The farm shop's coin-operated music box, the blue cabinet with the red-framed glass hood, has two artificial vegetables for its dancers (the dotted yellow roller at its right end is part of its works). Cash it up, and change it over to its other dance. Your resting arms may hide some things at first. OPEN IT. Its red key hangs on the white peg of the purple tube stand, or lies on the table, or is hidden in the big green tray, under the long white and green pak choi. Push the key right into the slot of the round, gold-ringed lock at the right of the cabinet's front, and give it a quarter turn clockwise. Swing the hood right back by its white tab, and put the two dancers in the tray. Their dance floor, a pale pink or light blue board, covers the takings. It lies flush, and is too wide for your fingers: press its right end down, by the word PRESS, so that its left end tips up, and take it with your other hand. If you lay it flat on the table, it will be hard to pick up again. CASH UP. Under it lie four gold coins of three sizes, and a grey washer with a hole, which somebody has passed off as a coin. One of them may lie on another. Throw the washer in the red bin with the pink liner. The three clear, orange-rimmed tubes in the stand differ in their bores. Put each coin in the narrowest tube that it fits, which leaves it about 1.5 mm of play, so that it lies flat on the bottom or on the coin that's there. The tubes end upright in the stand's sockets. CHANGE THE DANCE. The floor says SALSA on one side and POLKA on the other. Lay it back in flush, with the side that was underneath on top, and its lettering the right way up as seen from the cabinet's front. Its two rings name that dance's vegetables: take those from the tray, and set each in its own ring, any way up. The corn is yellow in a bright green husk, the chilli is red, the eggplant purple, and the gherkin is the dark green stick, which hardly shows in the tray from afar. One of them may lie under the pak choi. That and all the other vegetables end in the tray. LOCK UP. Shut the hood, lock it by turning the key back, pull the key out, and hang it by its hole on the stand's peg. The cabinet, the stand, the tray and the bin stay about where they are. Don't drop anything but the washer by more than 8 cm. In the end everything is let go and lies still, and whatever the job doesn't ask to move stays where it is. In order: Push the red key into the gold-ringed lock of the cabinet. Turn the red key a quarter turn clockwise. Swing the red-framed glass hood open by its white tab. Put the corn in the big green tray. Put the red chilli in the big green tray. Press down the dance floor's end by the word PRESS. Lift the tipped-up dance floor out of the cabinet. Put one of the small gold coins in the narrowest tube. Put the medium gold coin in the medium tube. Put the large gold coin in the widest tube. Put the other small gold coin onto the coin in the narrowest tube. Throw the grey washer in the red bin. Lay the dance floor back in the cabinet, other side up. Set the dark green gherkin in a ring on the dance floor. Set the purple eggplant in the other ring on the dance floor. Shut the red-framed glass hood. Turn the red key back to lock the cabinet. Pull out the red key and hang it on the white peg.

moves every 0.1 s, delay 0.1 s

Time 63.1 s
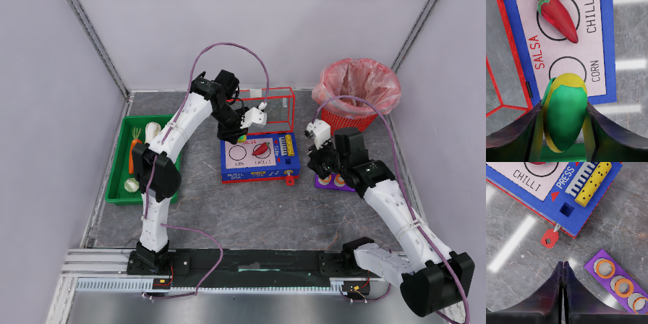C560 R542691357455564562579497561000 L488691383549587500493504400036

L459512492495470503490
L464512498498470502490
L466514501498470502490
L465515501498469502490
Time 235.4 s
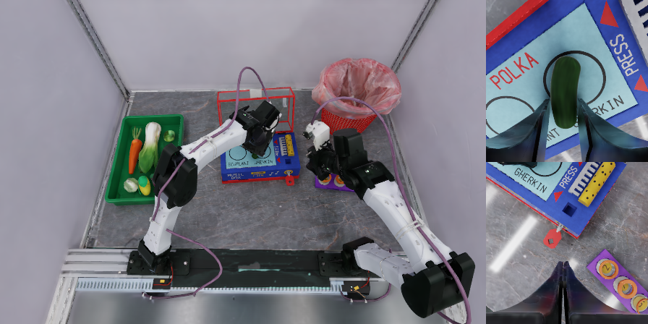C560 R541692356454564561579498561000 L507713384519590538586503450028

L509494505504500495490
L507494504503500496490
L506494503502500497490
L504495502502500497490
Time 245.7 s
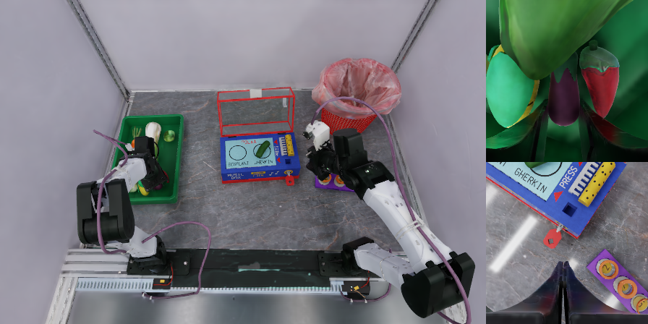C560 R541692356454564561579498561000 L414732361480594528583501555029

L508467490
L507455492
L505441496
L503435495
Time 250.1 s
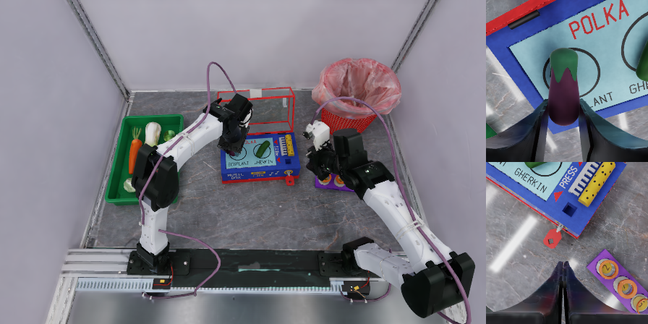C560 R541692356454564561579498561000 L485709382511594531594501465029

L503506501502504500490
L503504500502504500490
L503504499501504500490
L502503499501504500490
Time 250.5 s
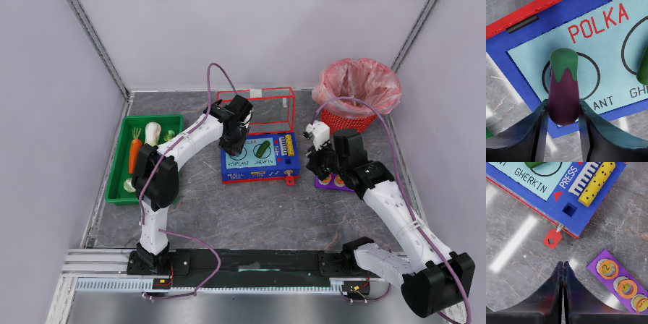C560 R541692356454564561579498561000 L486710383511594532594501465029

L502502499501504500490
L502502499501503500490
L502500499
L502499500
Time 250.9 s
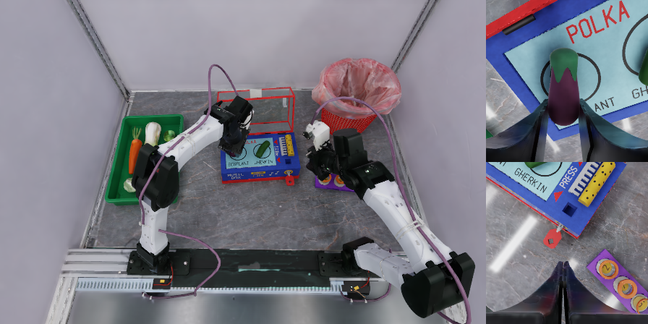C560 R541692356454564561579498561000 L486711382512594531593501463029

L501498500
L500498500
L499498500
L499497500
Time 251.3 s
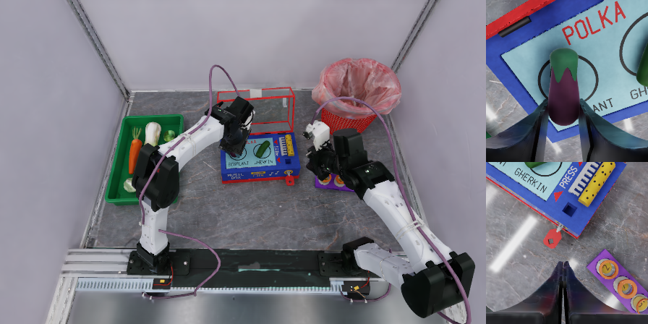C560 R541692356454564561579498561000 L486711382512594532592501462029

L499497500
L499498500
L499498500
L500498500
L500498500
L500498500
L500498500
L500498500
L500498500
L500498500
L500498500
L500498500
L500498500
L500498500500500500514
L499498500500500500514
L500498500500500500513
L500498500
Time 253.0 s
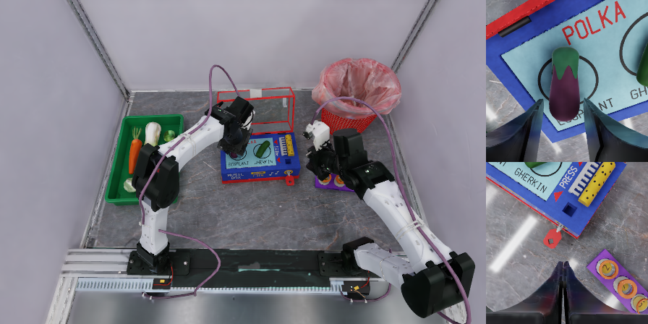C560 R541692356454564561579498561000 L486711382512594532592501462042

R494483509502503501540 L500479499
R487467519503506501540 L500460499
R480456533505510502540 L499444500
R474453542507513503526 L497441500
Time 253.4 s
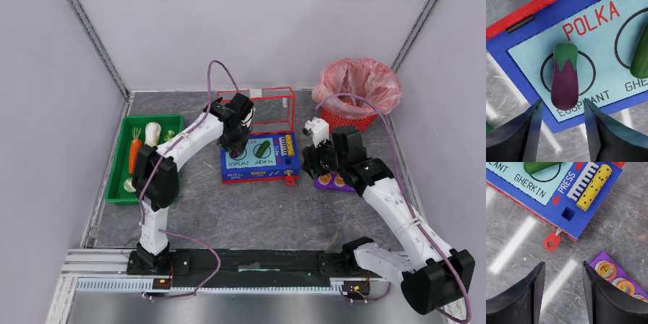C560 R538685361455562564580497560042 L487702384513593534592500462042

R476466543506515503522 L487456494499499502538
R479475544506517503512 L478471490498498503538
R479477545507517504500 L471484489497498504527
R485478536507514504500 L475489492498498503500
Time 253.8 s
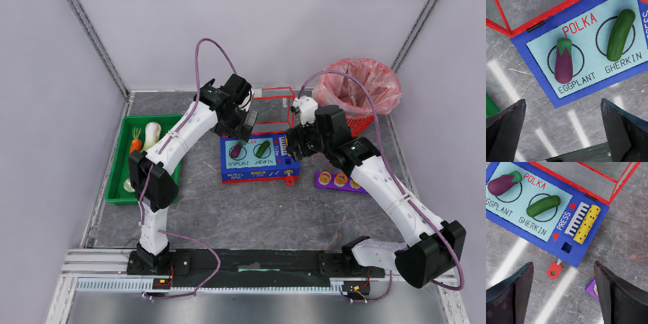C560 R530679372462560570586496551064 L485687382515592536593500462080

R483475536509514505500 L469489496502497501500
R482473538509514505500 L465491498504497501500
R477470544510515505500 L459493498506497500500
R481475537509513505500 L469494504507498500500
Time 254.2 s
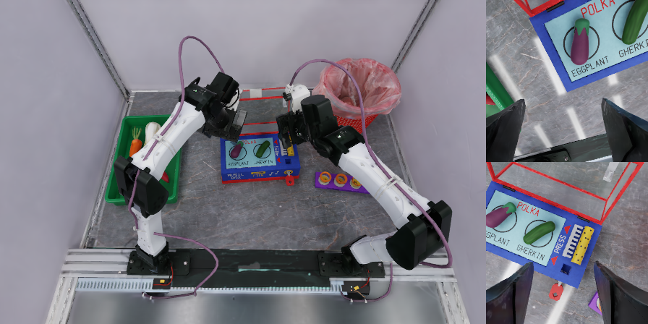C560 R524675383468556576591495542064 L475683379513592538594501466080

R483476536508514505500 L470494506508498499500
R483476536508514505500 L471494508509498499500
R478471542510515505500 L464496507508497499500
R483477534508513504500 L470496508507498499500
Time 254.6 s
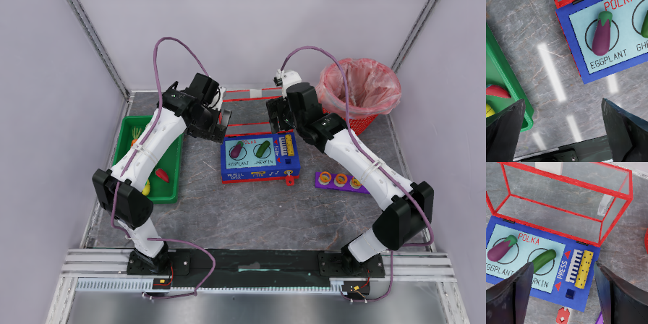C560 R518671393475551582594495532064 L464679378513589545595501470080

R484479533508513504500 L470495509508498499500
R484477534508514504500 L471498508509499499500
R480473540509515505500 L465501506509499499500
R483479531507512504500 L471501507507499499500
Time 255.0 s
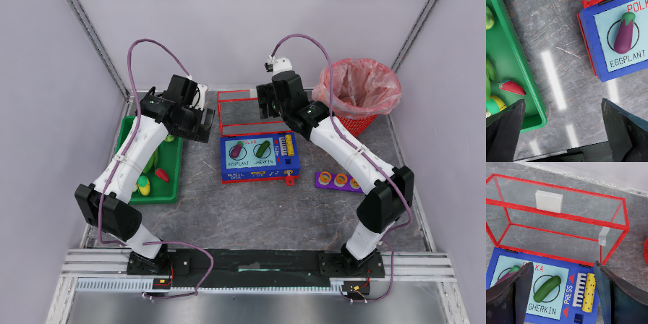C560 R512665404482545587597495523064 L453677377512585551597502474080

R485488529506513503500 L470497509509499498500
R486493529505513503500 L469497510510500498500
R483492533506514503500 L463501507509499498500
R487505529504512503500 L458498507510498498500
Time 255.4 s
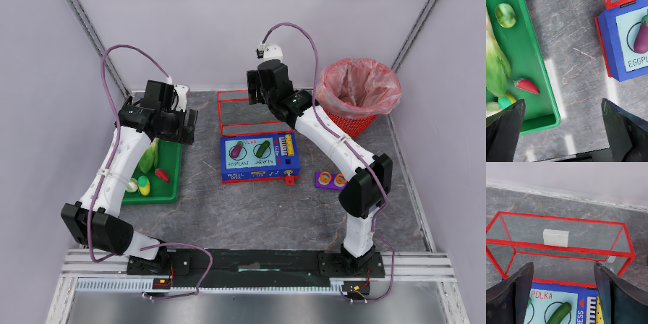C560 R506663415489539591599497514064 L442675376511581558598502479080

R494516522503510502500 L459496508511499498500
R499522518502509501500 L461497509511500498500
R499519519503507502500 L462500509511500498500
R499523518502506502500 L466502510510501498500
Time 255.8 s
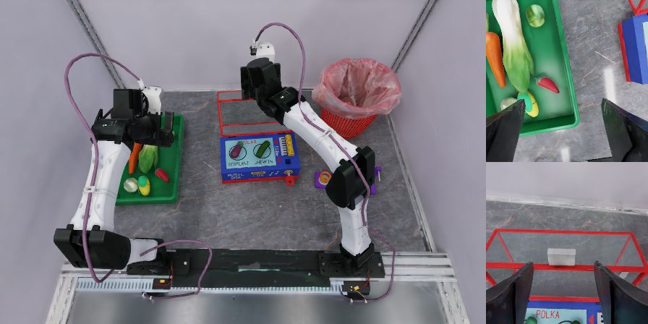C560 R504667421494538592600497508064 L427672375508574566599501486080

R500525517501505501500 L471503510509502498500
R501523514501504501500 L476502511508503499500
R502517512501504501500 L485503512506504499500
R503515509501504501500 L488503511506504499500
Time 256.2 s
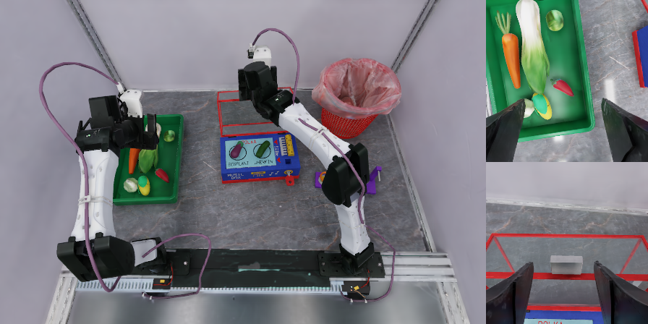C560 R502672423494538592600498508064 L419672374508570571599501488080

R504515508501504501500 L490502510505503499500
R505516507501504500500 L489502509504502500500
R506517507500504500500 L489501509504502500500
R506515507501504500500 L490502510504502500500
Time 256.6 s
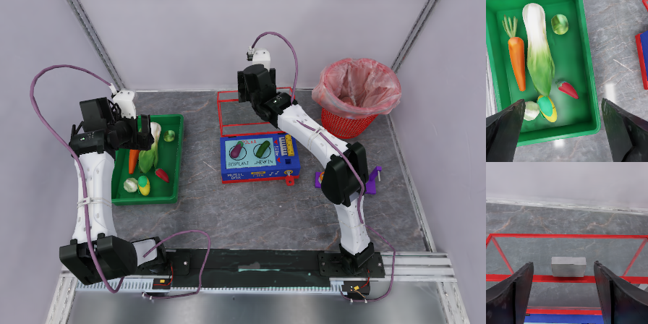C560 R501675424494537593600498508064 L415671375509568573599500488080

R506514507501504500500 L489502509504502499500
R506515506500504500500 L489503509504502499500
R507513506500504500500 L492504509503502500500
R507510506501504500500 L495504509502502500500
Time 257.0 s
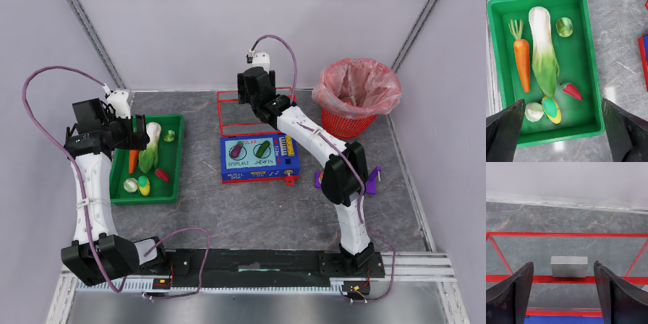C560 R501676424493537593600498508064 L412670375508566575599500489080

R507511506500504500500 L498505509
R507509505500504500500 L498505509
R507508505500504500500 L498505509
R507508505500504500500 L498505509
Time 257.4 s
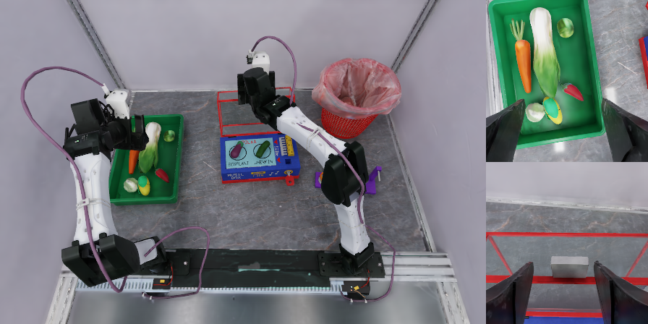C560 R501677424493537593600498508064 L412670375509565575599500488080

R507508505500504500500 L498505508
R507508505500503500500 L497506507
R505507503 L498505505
R502505502 L499504502
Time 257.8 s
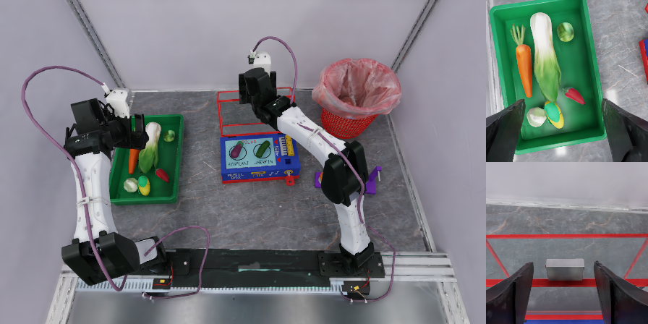C560 R503679426496537593600498505064 L411671377510564576599501487080

hold
hold
R499498499
R499498499
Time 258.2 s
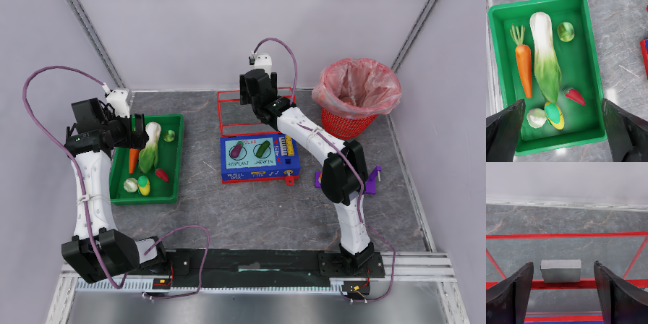C560 R503679426497537593600498504064 L411671377510564576599500487080

R499498499
R499498499
R499498499
R499498499
hold
R499499499
R499498499
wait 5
R500498499500500500468
R500498499500500500468
R500499499500500500477
R502499500500501499493
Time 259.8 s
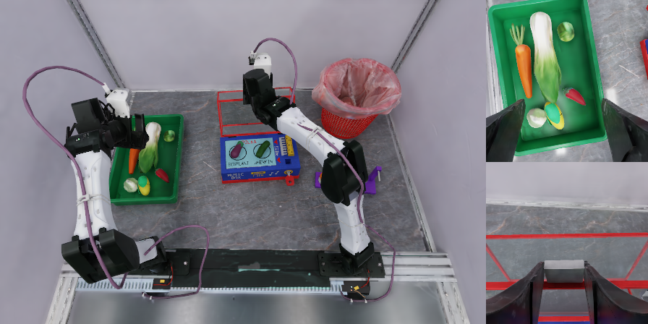C560 R502679426495537593600499505040 L411672377510565576599500487080

R502499500500501499493
R502499500500501499493
R502499500
R502499500
R502494487
R502489475
R504486461
R506483449
R506486454
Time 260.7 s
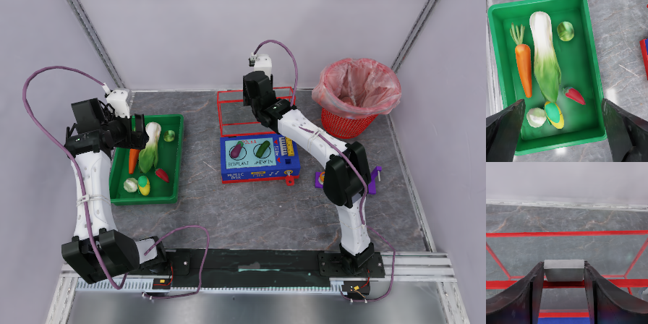C560 R503678422496535593600499505040 L412671377510565576599500487080

R506491453
R506495453
R506496458
R506500454
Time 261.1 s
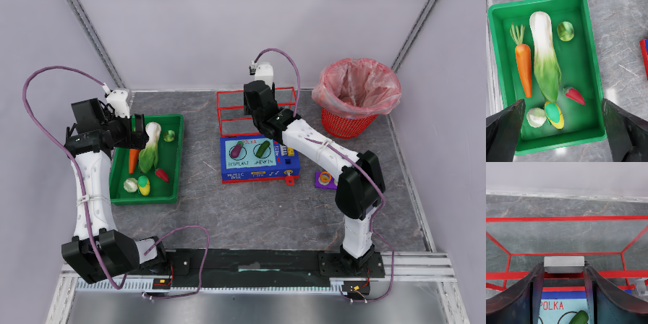C560 R503674408496535593600497505040 L412671377510565576599500487080

R505504454
R505505459
R505509456
R505513456
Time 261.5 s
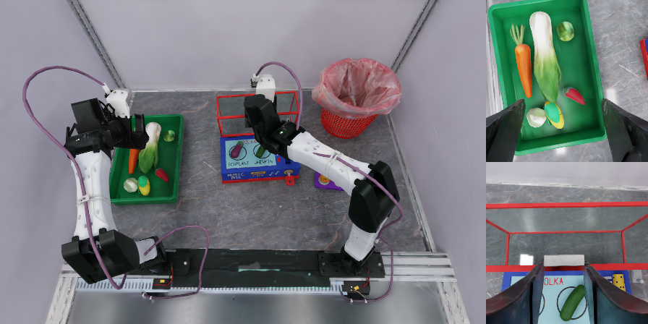C560 R504675398497535594600498504040 L412671377510565576599500487080

R505513461
R505518460
R504522461
R504520466
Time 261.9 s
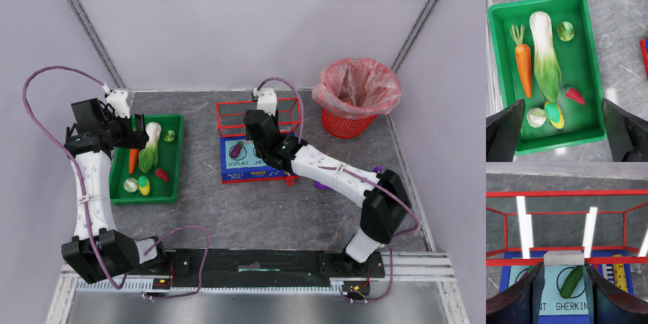C560 R505678387497535594600498504040 L412671377510565576599500487080

R504525466
R504529467
R504536464
R504541464497500500490
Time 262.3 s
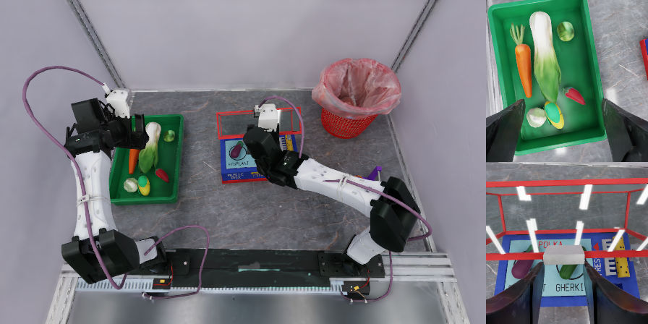C560 R505683379497534594600498504040 L412671377510565576599500487080

R503543469497500500490
R503545473497500500490
R502546477496499500490
R502546480496499500490
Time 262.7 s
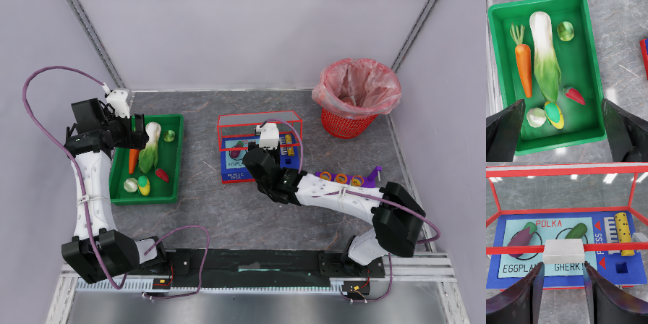C560 R506692370498533594600499503039 L412671377510565576599500487080

R502545484495498499494
R497538488
R494533491
R500500500500500500500
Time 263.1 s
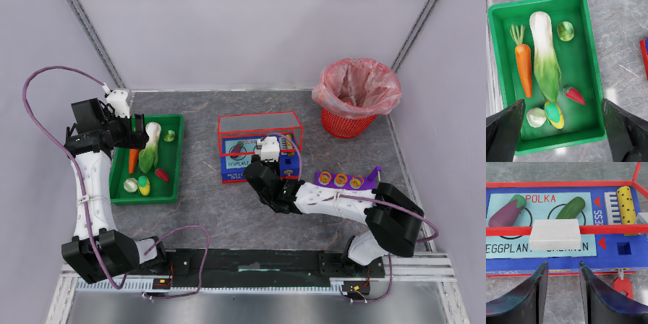C560 R507703366498537593600496504032 L412671377510565576599500487080

R500500500
R500495501
R498495500
R499496501
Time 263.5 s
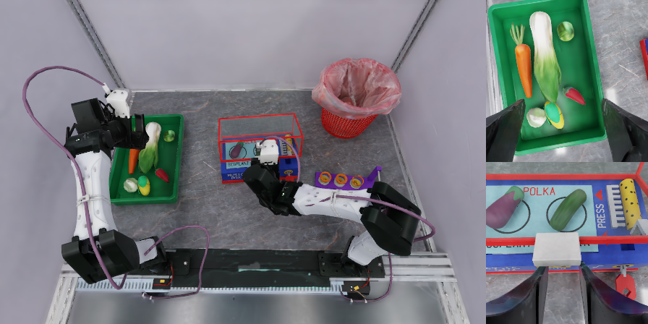C560 R508705366499538593600495504032 L412671377510565576599500487080

R498495501
R498495501
R498495501501500502526
R498495501501500502526
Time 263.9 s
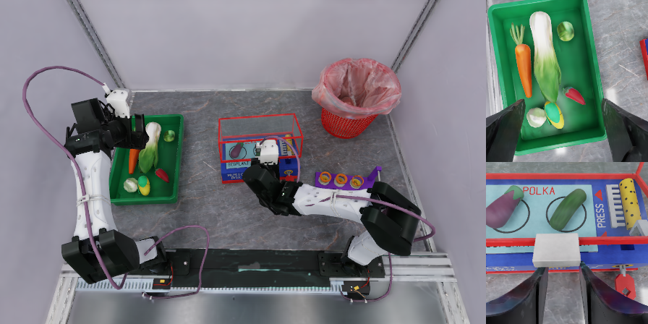C560 R508705366499538593600494504035 L412671377510565576599500487080

R498495501501500502519
R498495501
R496478493
R495461485
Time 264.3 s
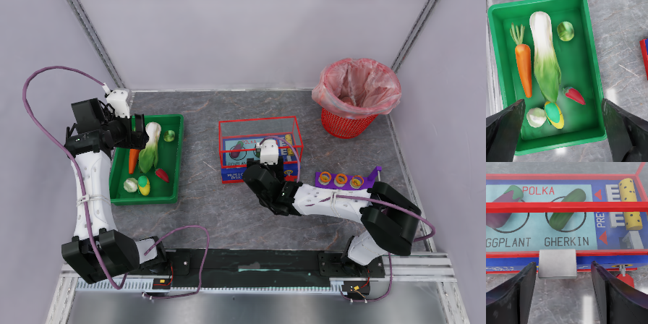C560 R508704366499538593600494503058 L412671377510565576599500487080

R484454495500499502500
R476461507499500502500
R486478504497500499500
R497496493495500495500
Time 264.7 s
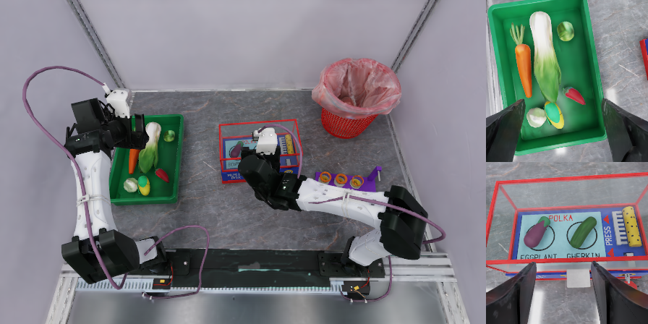C560 R499682367494531595600505505058 L412671377510565576599500487080

R515521479494499493500
R523530475495500494500
R522528475497499496500
R518533488497500496500
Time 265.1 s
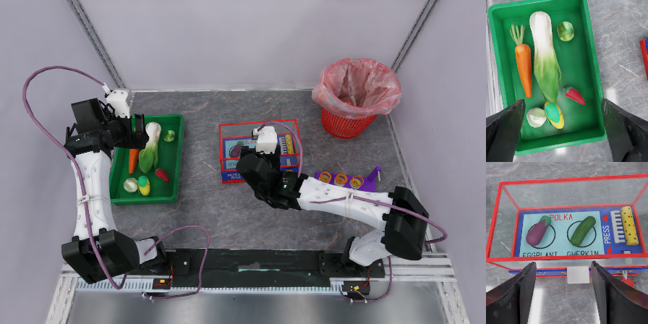C560 R504685362495534594600502505058 L412671377510565576599500487080

R509533502497500496500
R505534509497501497500
R503534510497500497500
R502533507496499495500
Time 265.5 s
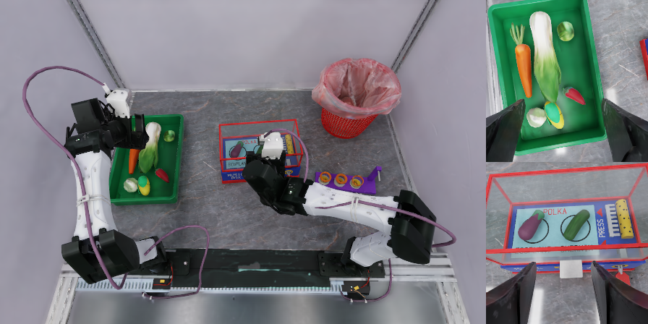C560 R505687363496533594600504503058 L412671377510565576599500487080

R501533506496498494500
R500531505496497494500
R500532506495497494500
R501533506495497494500
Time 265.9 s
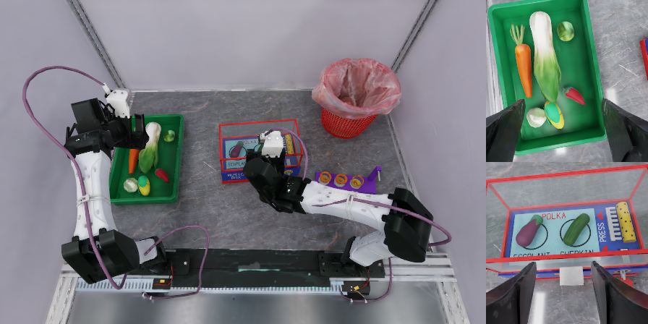C560 R505689366497532595600505502058 L412671377510565576599500487080

R501533506495497494500
R501533505495496494500
R501531503495496493500
R501530500495496493500
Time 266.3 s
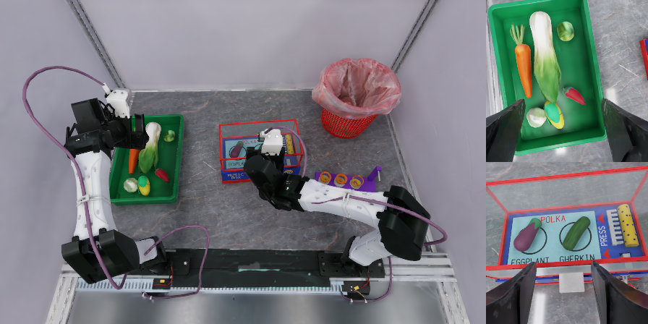C560 R505690368497532595600505502058 L412671377510565576599500487080

R501529498495497493500
R501529498494497494500
R502529498494497493500
R502529497494497494500
